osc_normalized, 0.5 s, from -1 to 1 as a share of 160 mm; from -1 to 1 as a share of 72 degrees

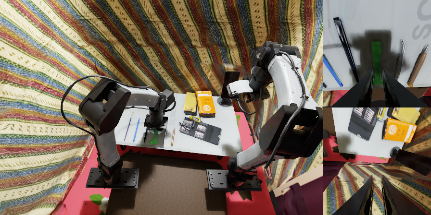R 260 -303 223, 20 -5 -98, 97 14 19, 21. L 220 77 21, 0 0 -100, -14 -99 0, 23. Camera -229 43 746, 64 1 -77, 2 -100 0

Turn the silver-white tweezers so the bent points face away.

[0.000, 0.000, 0.000, 0.000, 0.000, 0.000, 0.58, -0.018, -0.123, 0.222, -0.001, 0.006, 0.007, 0.80]
